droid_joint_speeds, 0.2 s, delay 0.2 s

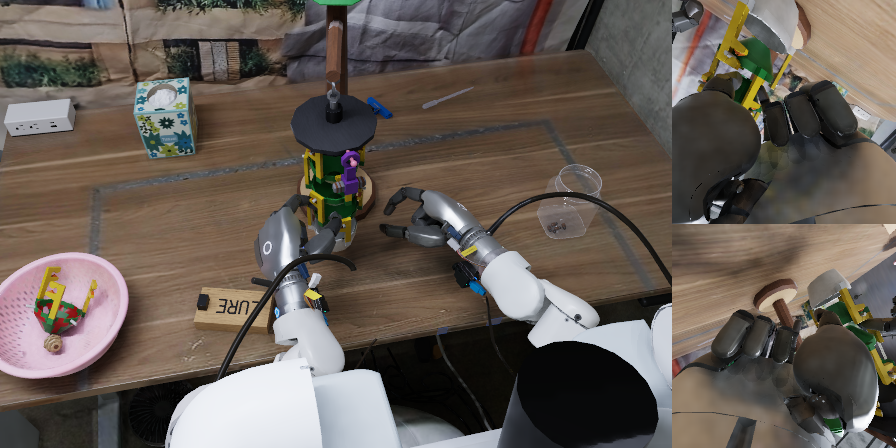R joints -77 -35 -20 -128 -21 -18 -5, 471 -37 142, 33 72 -61, -90 44 3, 24, tips -76 -136 233, -73 -170 233, -35 -137 137, -14 -139 133, 0 -145 126. L joints 82 17 27 -128 36 21 28, 465 72 193, 63 -61 -48, 71 70 3, 24, tips -79 142 214, -77 174 214, -43 145 119, -22 148 117, -5 154 112. Camera -173 166 968, 61 -11 -78, -17 -99 0

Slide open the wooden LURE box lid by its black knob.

[-0.11, -0.07, -0.05, -0.26, -0.15, -0.21, 0.04, 0.57, -0.011, 0.018, 0.004, -0.011, -0.020, 0.006, 0.000, 0.000, 0.000, 0.000, 0.000, 0.000, 0.000, 0.000, 0.000, 0.30, 0.21, -0.27, -0.16, -0.13, -0.16, -0.01, 0.72, 0.000, 0.000, 0.000, 0.000, 0.000, 0.000, 0.000, 0.000, 0.000, 0.000, 0.000, 0.000, 0.000, 0.000, 0.000]
